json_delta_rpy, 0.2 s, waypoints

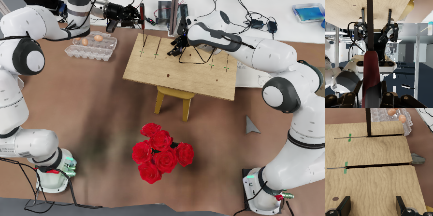R 619 -3 257, 11 64 -76, 98 -17 0, 71. L 642 147 421, -13 -98 -12, 99 -13 -4, 30. Camera -206 -18 1196, 44 3 -90, 9 -100 2

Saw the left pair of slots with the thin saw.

{"right": {"position": {"x": 2.0, "y": -1.1, "z": -14.0}, "rotation": {"roll": -0.1, "pitch": 0.2, "yaw": 0.4}}, "left": {"position": {"x": -21.9, "y": 7.5, "z": 23.9}, "rotation": {"roll": 0.5, "pitch": -2.2, "yaw": -0.1}, "grip": 0.00}}
